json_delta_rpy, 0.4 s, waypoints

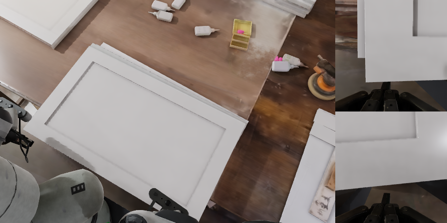R 84 69 23, 8 -12 -99, -10 -99 12, 0. L 104 606 19, 9 -15 -98, -2 -99 15, 1. Camera 106 56 955, 33 18 -93, 47 -88 0

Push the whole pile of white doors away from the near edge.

{"right": {"position": {"x": 4.0, "y": -0.6, "z": -4.1}, "rotation": {"roll": -0.2, "pitch": -0.3, "yaw": 1.9}}, "left": {"position": {"x": -1.0, "y": -4.7, "z": -0.5}, "rotation": {"roll": 0.1, "pitch": -0.8, "yaw": -2.9}, "grip": 0.00}}
